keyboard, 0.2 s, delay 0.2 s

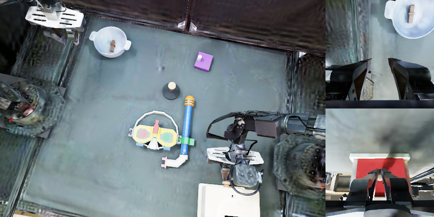R 199 666 -33, -7 71 -70, 100 0 -9, 5. L -289 579 382, 0 100 1, 99 0 -14, 30. Camera 727, 1 96 27, 100 -1 0

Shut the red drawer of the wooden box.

R> s1 x1
